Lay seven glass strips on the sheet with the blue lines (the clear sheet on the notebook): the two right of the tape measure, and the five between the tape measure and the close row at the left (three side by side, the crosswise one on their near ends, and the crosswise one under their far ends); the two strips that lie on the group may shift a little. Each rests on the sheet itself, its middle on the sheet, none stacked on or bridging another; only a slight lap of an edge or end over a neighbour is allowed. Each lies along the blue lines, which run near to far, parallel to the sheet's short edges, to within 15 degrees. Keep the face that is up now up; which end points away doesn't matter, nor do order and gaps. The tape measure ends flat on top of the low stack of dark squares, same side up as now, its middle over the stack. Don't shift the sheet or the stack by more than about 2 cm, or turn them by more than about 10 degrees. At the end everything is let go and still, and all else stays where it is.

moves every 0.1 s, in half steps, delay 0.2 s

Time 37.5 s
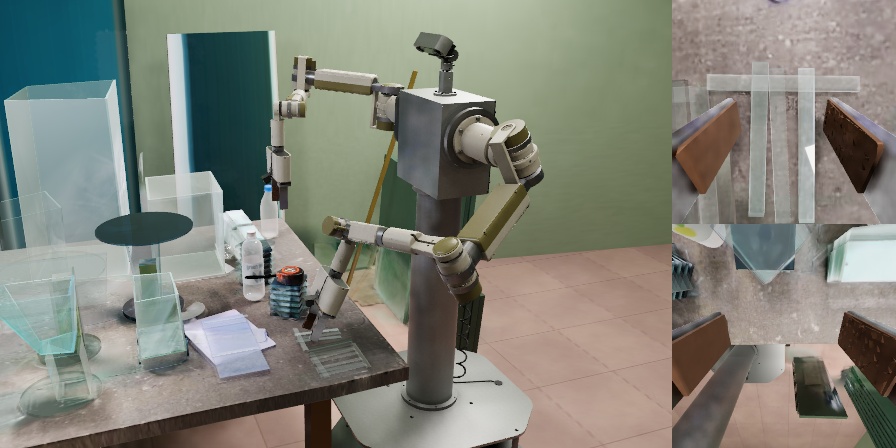C519 R455663757499600499464500593083 L484721647462592486468501595061

L501504498500500500467
L500500500500500500486
L500500500500500500493
L500500500500500500493
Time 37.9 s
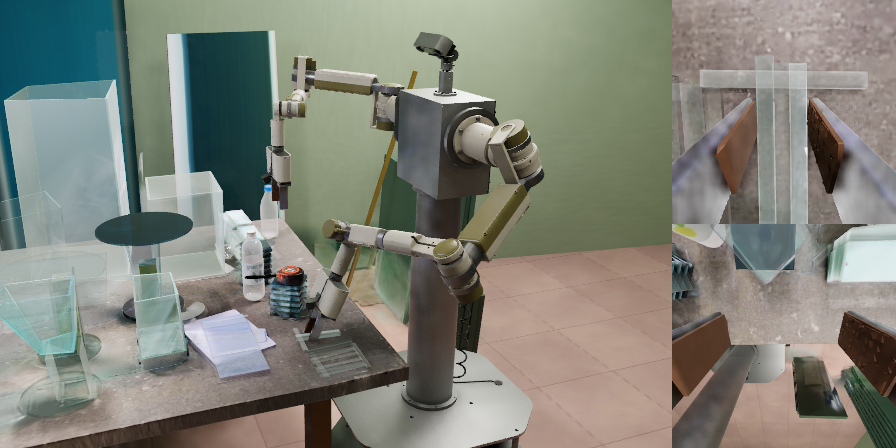C519 R455663757499600499464500593083 L484722647462591487468501595036

L500500500500500500493
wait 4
L494482500
L488464498
L447458487
L410462479
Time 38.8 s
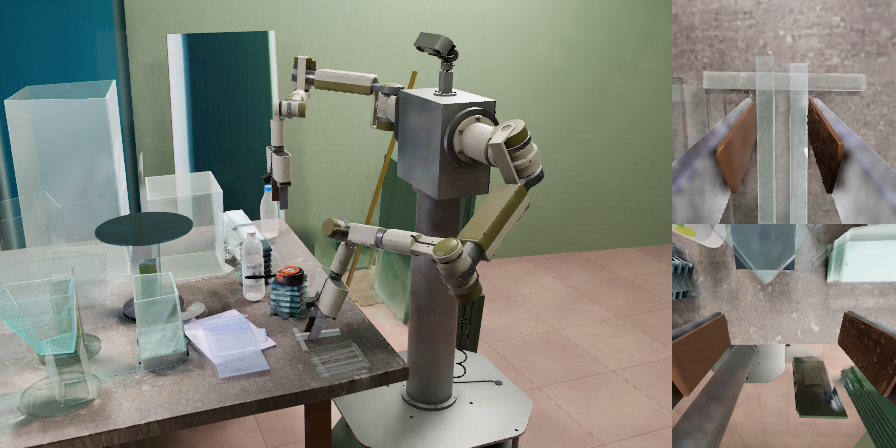C519 R455663757499600499464500593083 L483719647462592486467501595035

L382472473500498500490
L374482472501496496490
L370488471501496496504
L369492473501496498500
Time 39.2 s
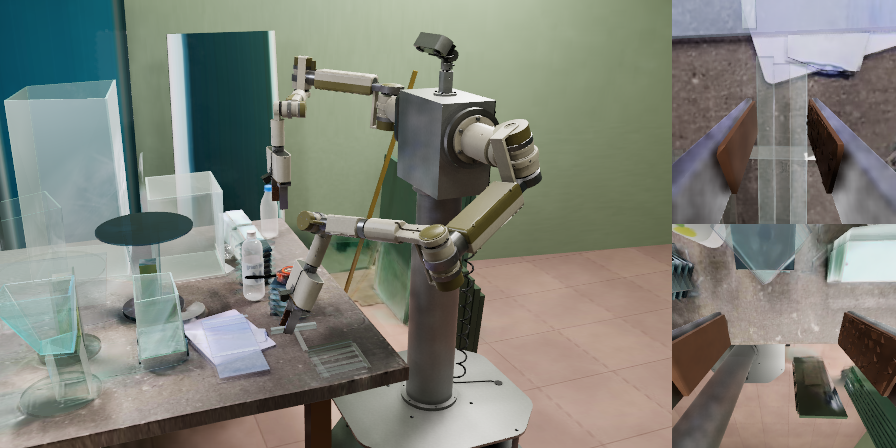C519 R455663757499600499464500593083 L461713641464592487467501594035

L375502475
L381508477501498498500
L414520485
L443528492
